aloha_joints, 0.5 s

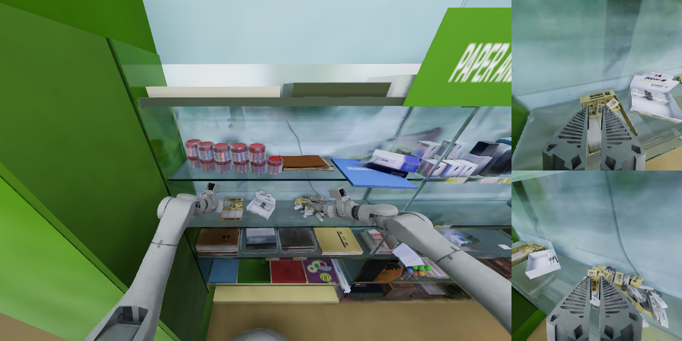R joints -55 -51 -2 -104 42 -32 17, 650 -285 88, 77 38 -51, 45 -89 1, 20. L joints 43 11 3 -117 1 71 -19, 666 192 82, 75 -20 -63, -27 -96 -1, 31. Base. Camera 58 25 638, 87 0 -50, -1 -100 0
[0.754, 0.199, 0.050, -2.048, 0.022, 1.244, -0.332, 0.26, -0.952, -0.898, -0.033, -1.817, 0.730, -0.562, 0.297, 0.16, 0.000, 0.000, 0.000]

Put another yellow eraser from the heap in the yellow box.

[1.150, 0.067, -0.120, -2.453, 0.049, 1.207, -0.245, 0.21, -0.954, -0.514, -0.102, -2.177, 0.799, -0.978, -0.434, 0.12, 0.000, 0.000, 0.000]
